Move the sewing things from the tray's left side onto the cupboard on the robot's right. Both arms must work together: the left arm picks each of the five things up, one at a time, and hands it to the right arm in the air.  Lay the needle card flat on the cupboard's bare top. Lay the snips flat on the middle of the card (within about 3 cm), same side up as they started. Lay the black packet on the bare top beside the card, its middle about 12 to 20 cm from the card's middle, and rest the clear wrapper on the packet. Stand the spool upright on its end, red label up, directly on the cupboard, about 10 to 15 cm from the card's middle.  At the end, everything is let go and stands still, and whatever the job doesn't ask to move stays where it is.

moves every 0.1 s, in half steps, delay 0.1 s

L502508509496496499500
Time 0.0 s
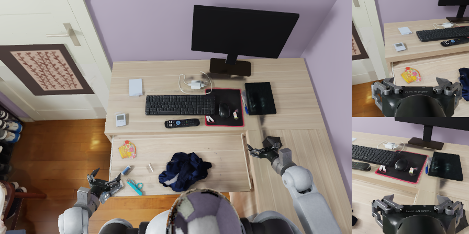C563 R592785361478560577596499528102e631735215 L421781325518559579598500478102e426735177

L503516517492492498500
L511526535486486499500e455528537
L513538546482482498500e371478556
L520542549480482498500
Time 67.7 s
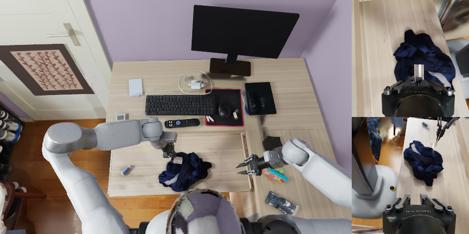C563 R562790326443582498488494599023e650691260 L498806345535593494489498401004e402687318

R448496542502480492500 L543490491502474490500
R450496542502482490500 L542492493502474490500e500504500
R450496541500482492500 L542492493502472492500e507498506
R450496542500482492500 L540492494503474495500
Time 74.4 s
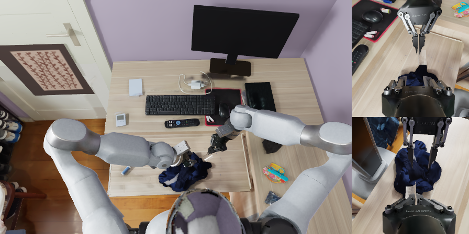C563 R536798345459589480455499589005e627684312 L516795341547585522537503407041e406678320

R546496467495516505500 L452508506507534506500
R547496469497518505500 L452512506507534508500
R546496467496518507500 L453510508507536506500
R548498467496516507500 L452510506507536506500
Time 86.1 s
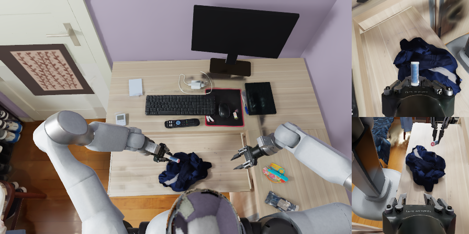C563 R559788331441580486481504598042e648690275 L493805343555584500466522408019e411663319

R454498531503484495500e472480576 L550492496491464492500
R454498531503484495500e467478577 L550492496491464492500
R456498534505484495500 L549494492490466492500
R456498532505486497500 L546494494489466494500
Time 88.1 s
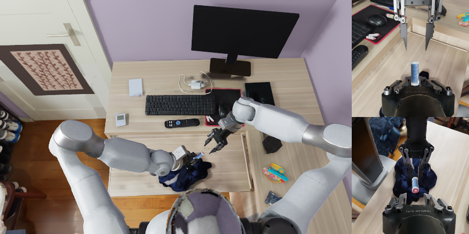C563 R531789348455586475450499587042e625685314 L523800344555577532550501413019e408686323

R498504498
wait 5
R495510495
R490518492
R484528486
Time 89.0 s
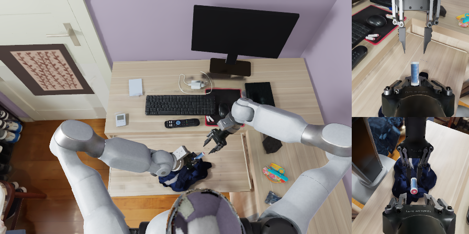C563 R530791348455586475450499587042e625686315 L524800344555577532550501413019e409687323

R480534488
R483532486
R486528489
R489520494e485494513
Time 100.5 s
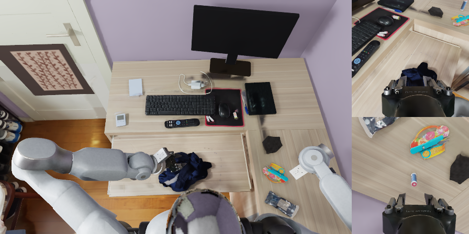C563 R644781329536590523446500584046e647705229 L505788337555577532550501413041e388679303

hold
hold
hold
hold
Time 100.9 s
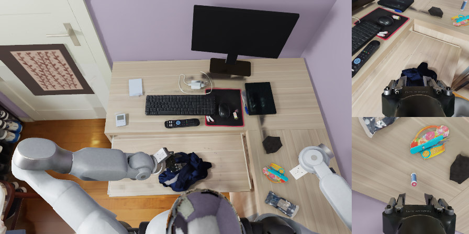C563 R644781329536590523446500584046e647705229 L505788337555577532550501413041e388679303

hold
hold
hold
hold
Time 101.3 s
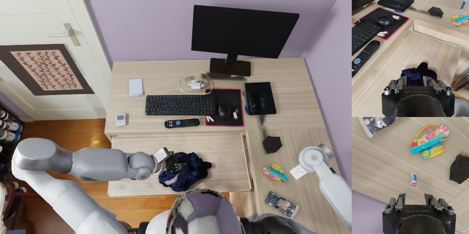C563 R644781329536590523446500584046e647705229 L505788337555577532550501413041e388679303

done
